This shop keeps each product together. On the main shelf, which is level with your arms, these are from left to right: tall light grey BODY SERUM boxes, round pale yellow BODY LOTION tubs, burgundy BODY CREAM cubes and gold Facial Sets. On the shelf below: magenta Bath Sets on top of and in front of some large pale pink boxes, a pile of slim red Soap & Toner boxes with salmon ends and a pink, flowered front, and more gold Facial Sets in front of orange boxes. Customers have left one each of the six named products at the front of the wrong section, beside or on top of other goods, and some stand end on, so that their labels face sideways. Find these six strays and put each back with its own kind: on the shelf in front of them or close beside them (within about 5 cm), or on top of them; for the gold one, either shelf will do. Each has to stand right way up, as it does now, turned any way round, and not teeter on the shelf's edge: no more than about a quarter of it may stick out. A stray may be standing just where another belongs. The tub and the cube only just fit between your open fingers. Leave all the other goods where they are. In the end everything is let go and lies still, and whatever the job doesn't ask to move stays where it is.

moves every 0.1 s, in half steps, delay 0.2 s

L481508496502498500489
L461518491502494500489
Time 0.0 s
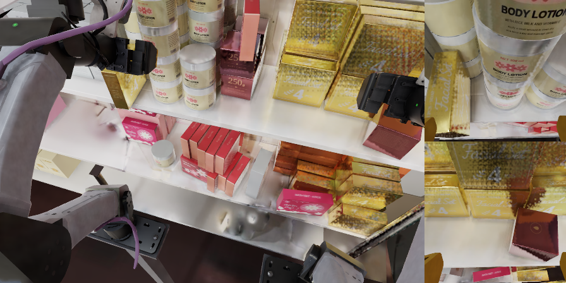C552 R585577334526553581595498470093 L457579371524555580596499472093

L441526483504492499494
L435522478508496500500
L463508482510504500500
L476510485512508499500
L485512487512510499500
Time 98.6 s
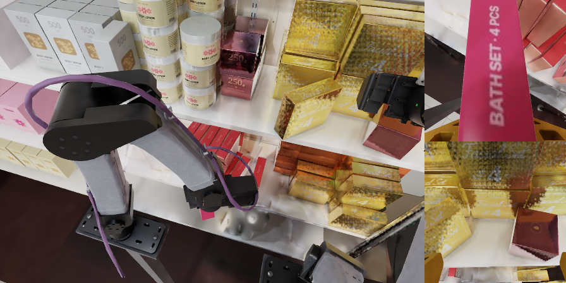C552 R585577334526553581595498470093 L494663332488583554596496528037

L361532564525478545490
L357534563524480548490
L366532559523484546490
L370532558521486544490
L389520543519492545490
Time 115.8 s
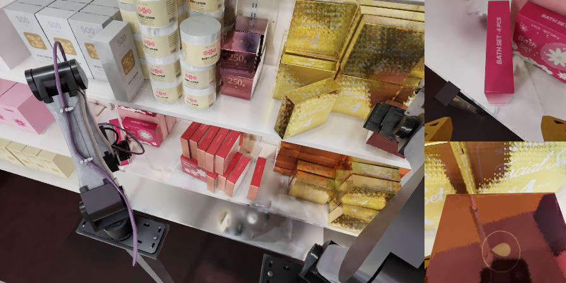C552 R610609346543559568585500447088 L411685384475565571594499534068

R506490507505500495490
R505490505505500495490
R503494503
hold
hold
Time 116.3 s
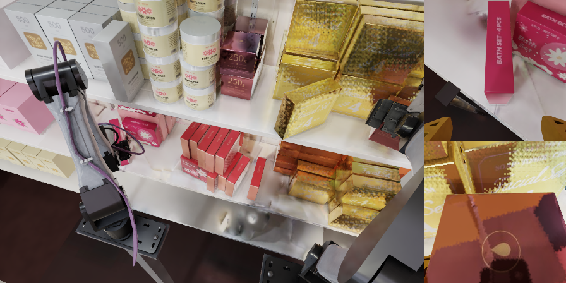C552 R610607347544556570585500447088 L411685384475565571594499534068

R500504498
R498506499
R498506499
R498506499
R498506499
R498506499
R498506499
R500506498
R500506498
R475500490499498502490
R452494481
R431490467497494503490
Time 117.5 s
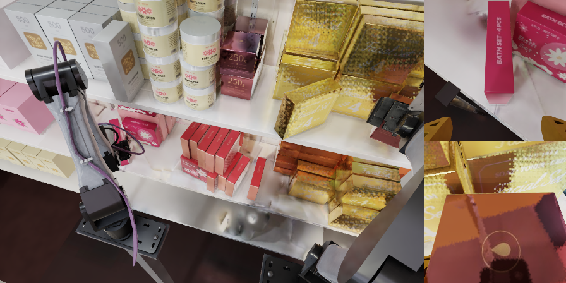C552 R610606347545555571585500447088 L411685384475565571594499534068

R415494463495494505490
R434512466492496508490
R437524461486498511490
R436530458484500512490
R435530458484500512490
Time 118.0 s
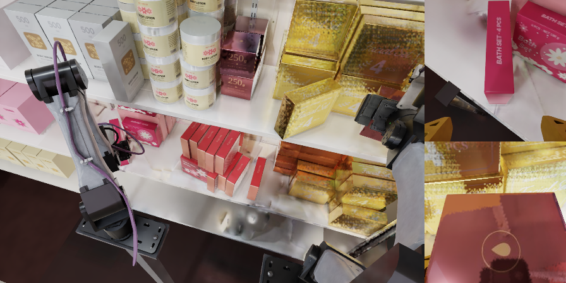C552 R596598342542549576588499453088 L411685384475565571594499534068

R429524453486498510490
R431522451486498510490
R435526450484500510490
R434528446482498510490
R433530444481498509490
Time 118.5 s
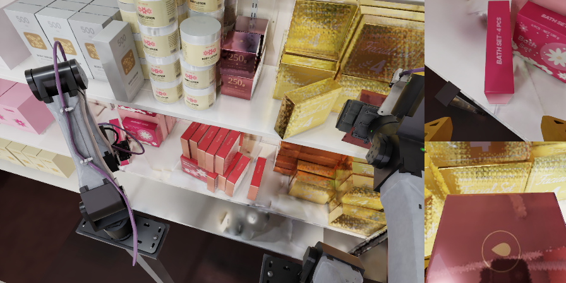C552 R581595336536549580591499459088 L411685384475565571594499534068

R440530446481498509490
R440526446481498507490
R442524446481498505490
R456520453482500504490
R460508454484500502490
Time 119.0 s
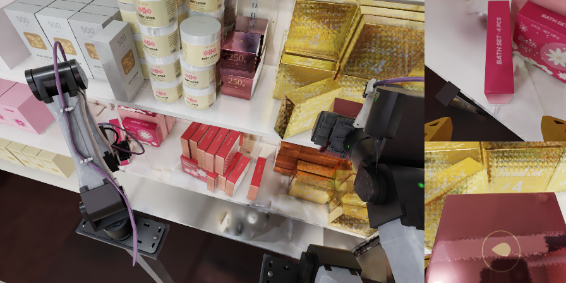C552 R566596329526551582595501469088 L411685384475565571594499534068

R461498456488500501490
R447492465490496500490
R442494473492496500490
R447496486491502498490
R451500499490506494490
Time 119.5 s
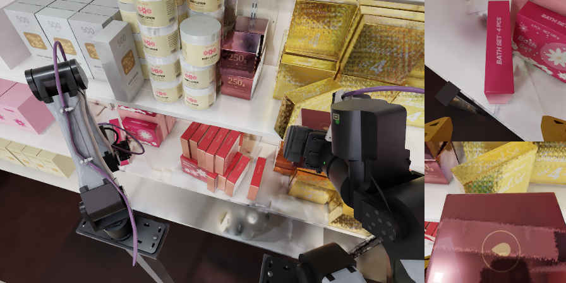C552 R549594323509553584599504486088 L411685384475565571594499534068

R459502508492510492490
R458498514495512489490
R455494519500510490490
R454488521502510489490
R455488537504510489490
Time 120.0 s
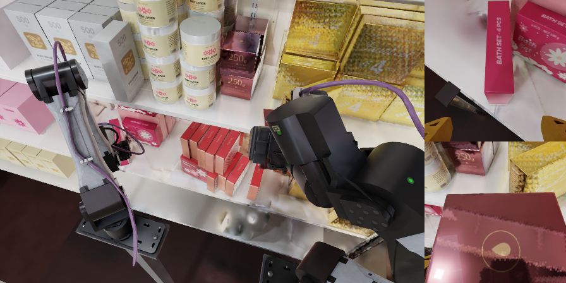C552 R532594324501556583600506495088 L411685384475565571594499534068

R453482552506510490490
R451480563510510491490
R458486574510508491490
R466492582510508491490
R472494589510506489490
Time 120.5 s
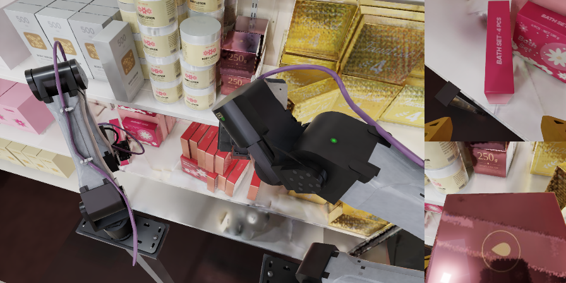C552 R519595332501557582600503496088 L411685384475565571594499534068

R483492566506504490490
R489504566504502491490
R496514571503502493490
R500520576500504492490
R502534580498502490490
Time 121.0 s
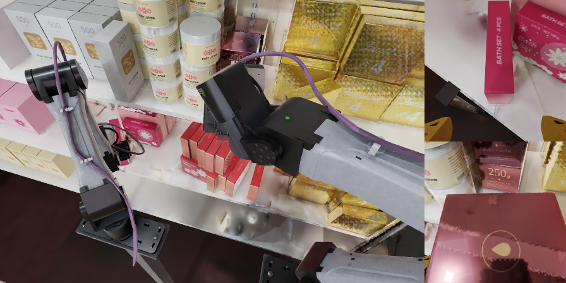C552 R515596347504554584600503493088 L411685384475565571594499534068

R506540579498500492490
R512540577498500492490
R518544574498500492490
R517548564496498493490
R517550556494498493490
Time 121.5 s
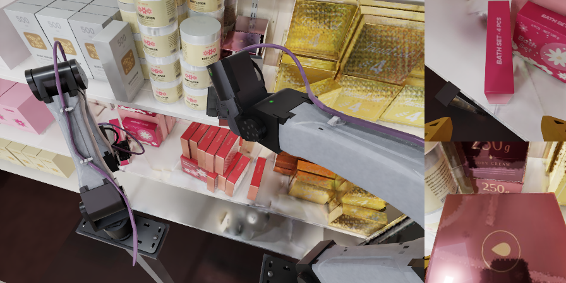C552 R517601360506553584600503492088 L411685384475565571594499534068

R517548547494498491490
R518548541494498491490
R513542528494498491490
R510544516494498493490
R504548509492498494490
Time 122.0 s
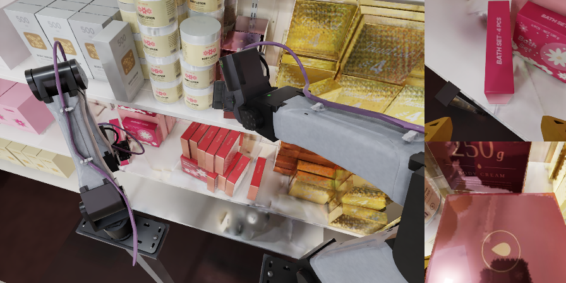C552 R520605368505553585600503492088 L411685384475565571594499534068

R506548507492500494490
R508548506492502492490
R510548506492502492490
R510550506492502492490
R510552506492502492490
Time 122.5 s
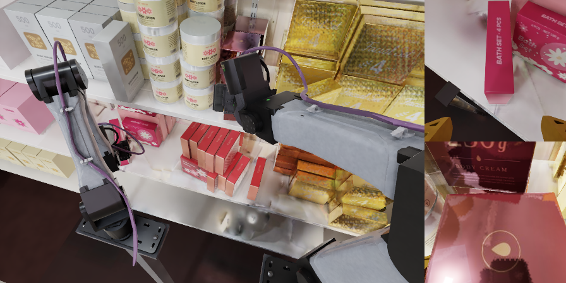C552 R520608369504552585600503494088 L411685384475565571594499534068

R509552504492502494490
R509548504492502494490
R509542504492504494490
R510534506492504494490
R512532505492504494490
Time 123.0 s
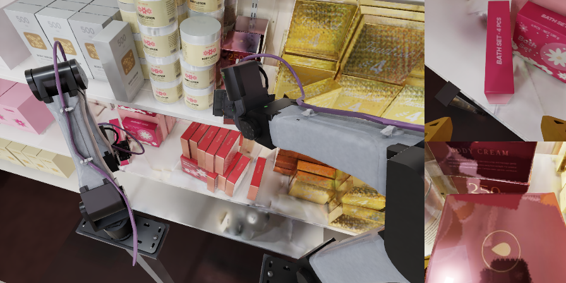C552 R520612369504553585600503494088 L411685384475565571594499534068

R511532504492504494490
R511532504492504494490
R511528502492502494490
R508520500495502495490
R508518498495502495490
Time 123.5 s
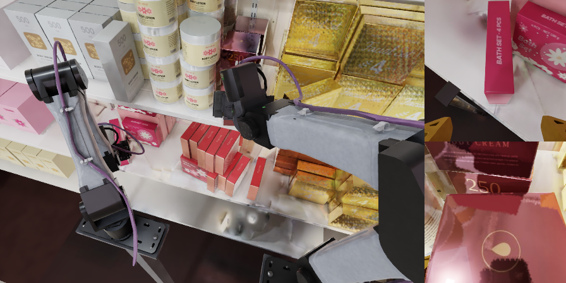C552 R520614370504553584600502494088 L411685384475565571594499534068

R507518496495502495490
R507518496495502495490
R507516496495502495490
R507516494495502495490
R507516494495502497490
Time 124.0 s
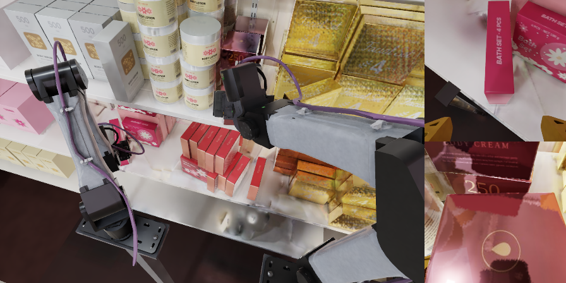C552 R520614370505553585600501494088 L411685384475565571594499534068

R507516494493502497490
R503506495493502497514
R498496499493502497507
R499482496495502497506
R496462493
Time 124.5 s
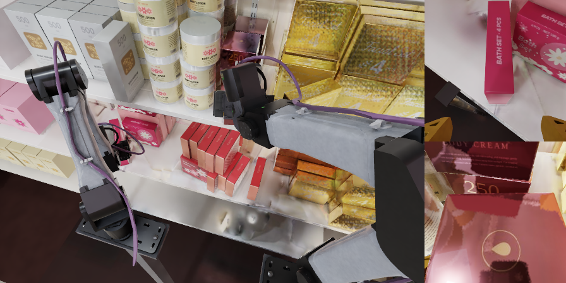C552 R520614370506553584600500493093 L411685384475565571594499534068

R494444491
R493432489
R494428483
R494424475
R491430455
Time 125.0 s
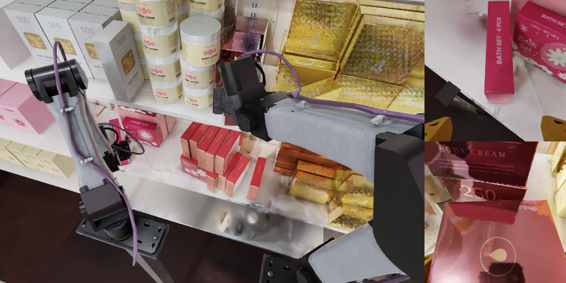C552 R521611371508555583600498491093 L411685384475565571594499534068

R492432440
R490436424501496504500
R492444422
R493462436
R496474441
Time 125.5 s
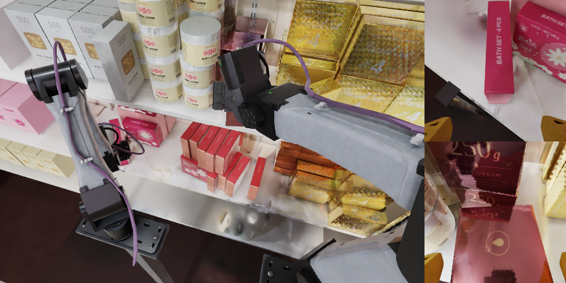C552 R520601364507553584600499492093 L411685384475565571594499534068

R497482443494498501500
R497480443494498501500
R498478447
R499482453
R498484457
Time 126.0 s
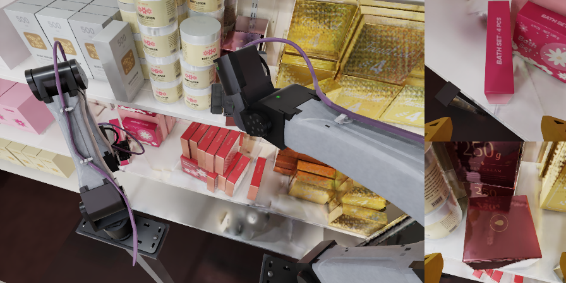C552 R520598357507554584600499492093 L411685384475565571594499534068

R499482459
R499480459
R499478459
R499480463
R499482471
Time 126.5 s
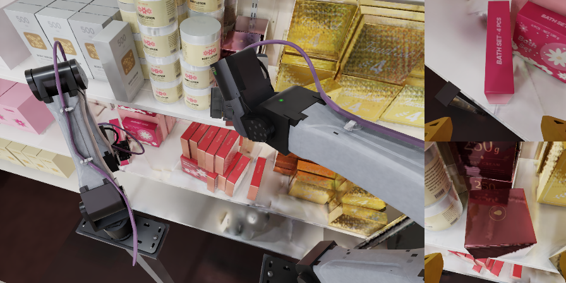C552 R519598353508554584600498492093 L411685384475565571594499534068

R500484475
R498484476
R499484478
R499484478
R498484482
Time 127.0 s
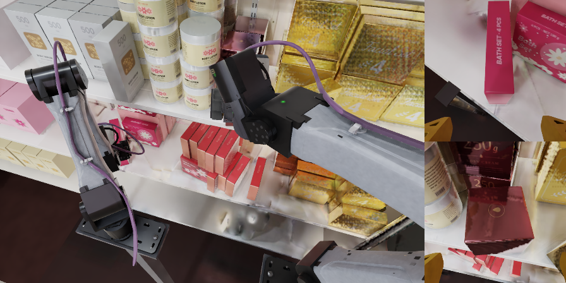C552 R520597352508555583600498491093 L411685384475565571594499534068

R497488488
R497492495
R498494499
R498496500
R499496502
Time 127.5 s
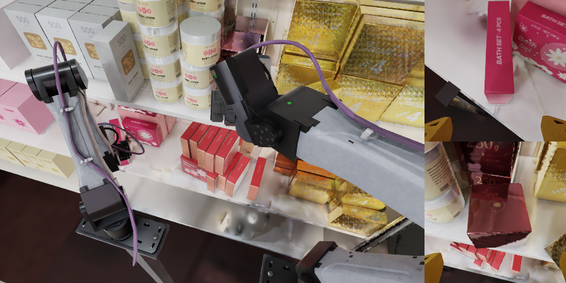C552 R520596349507555583600499492093 L411685384475565571594499534068

hold
hold
hold
hold
hold
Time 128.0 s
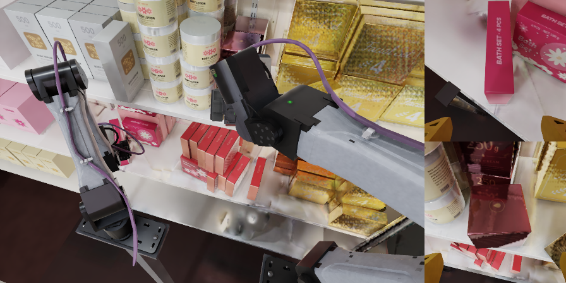C552 R520595349507555583600499492093 L411685384475565571594499534068

hold
hold
hold
hold
hold
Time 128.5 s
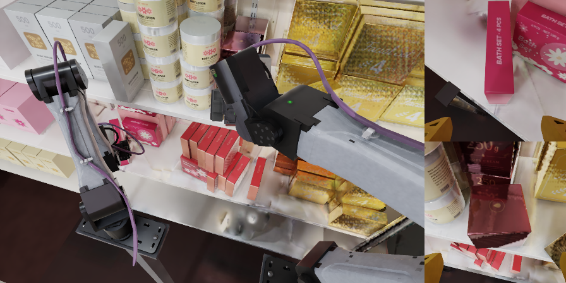C552 R520595349507555583600499492093 L411685384475565571594499534068

hold
hold
hold
hold
hold
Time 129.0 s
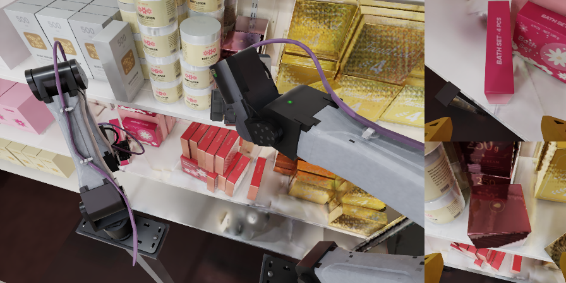C552 R520595349507555583600499492093 L411685384475565571594499534068

done
